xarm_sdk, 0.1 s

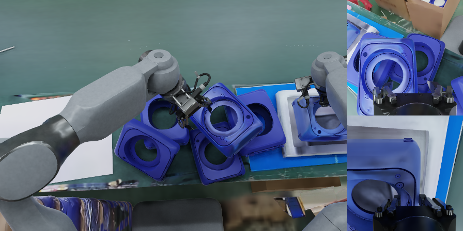R 536 -582 61, -1 -43 -91, 100 1 -1, 34. L 441 -91 198, -16 -41 -90, -58 78 -25, 74. Camera 182 14 1045, 32 -2 -95, -5 -100 0
right.set_servo_cartesian([536.4, -582.0, 61.4, -179.3, 25.2, 90.7])
right.set_gripper_position(330)
left.set_servo_cartesian([441.3, -90.7, 198.5, -164.2, -21.0, -149.3])
left.set_gripper_position(720)

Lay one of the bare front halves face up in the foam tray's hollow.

right.set_servo_cartesian([535.4, -581.9, 55.2, -179.2, 25.1, 90.7])
right.set_gripper_position(0)
left.set_servo_cartesian([441.3, -90.7, 198.5, -164.2, -21.1, -149.3])
left.set_gripper_position(713)
